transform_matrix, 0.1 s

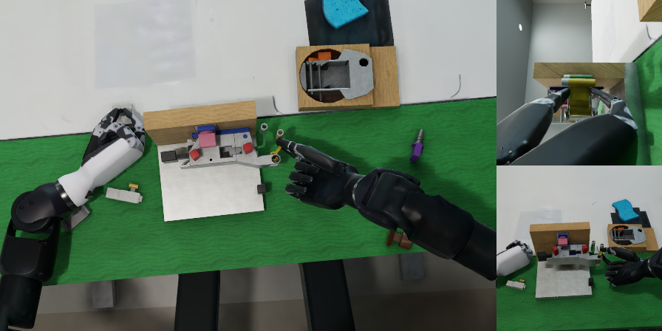R 486 -42 98, 55 83 0, 0 0 -100, 23, tips 7 96 172, 8 139 186, -6 94 121, -25 98 124, -43 98 120. L 566 224 34, 97 2 -26, 2 -100 2, 6, tips 5 121 161, 5 155 166, 14 113 108, 34 116 106, 51 119 104. Camera 306 23 1218, 13 -1 -99, -5 -100 0
right matrix: 0.833 0.003 0.554 0.486 -0.554 0.003 0.833 -0.042 0.001 -1.000 0.004 0.098; gripper: 0.023; thumb: 0.007 0.096 0.172; index: 0.008 0.139 0.186; middle: -0.006 0.094 0.121; ring: -0.025 0.098 0.124; little: -0.043 0.098 0.120
left matrix: 0.256 0.023 0.966 0.566 0.023 -1.000 0.018 0.224 0.966 0.018 -0.256 0.034; gripper: 0.006; thumb: 0.005 0.121 0.161; index: 0.005 0.155 0.166; middle: 0.014 0.113 0.108; ring: 0.034 0.116 0.106; little: 0.051 0.119 0.104

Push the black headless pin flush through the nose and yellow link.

right matrix: 0.828 0.007 0.561 0.482 -0.561 -0.005 0.828 -0.043 0.008 -1.000 0.000 0.098; gripper: 0.000
left matrix: 0.255 0.025 0.966 0.566 0.024 -1.000 0.020 0.224 0.967 0.018 -0.256 0.034; gripper: 0.000
